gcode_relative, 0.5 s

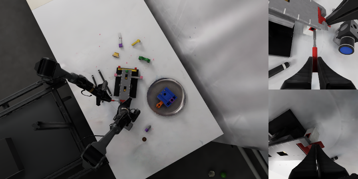R 309 -82 87, 12 40 -91, -86 -42 -30, 0. L 246 -4 59, 39 -69 -61, -50 -71 49, 9. Camera 310 -223 1442, 8 14 -99, 88 -48 0

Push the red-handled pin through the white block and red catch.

T2 G91 G1 X6.0 Y-3.5 Z-0.1 A0.6 B-0.5 C0.1 S0.0
